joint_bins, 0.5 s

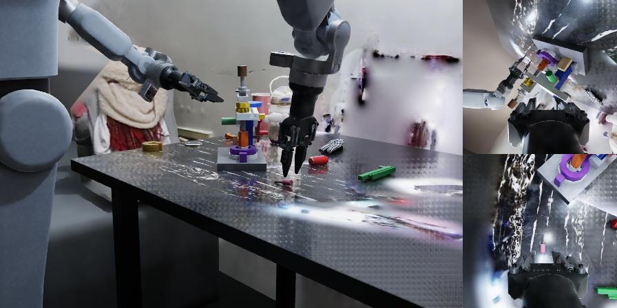R joints 22 43 -92 81 25 -13 -53, 478 -274 36, -2 18 -98, 99 13 0, 37. L joints -4 -40 85 -71 75 2 -52, 542 68 160, 20 -95 -23, 74 30 -60, 37. Camera -278 -1018 304, 61 76 -22, 78 -62 0

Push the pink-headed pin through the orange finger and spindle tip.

122 132 128 123 128 130 132 91 128 128 128 128 128 128 128 94
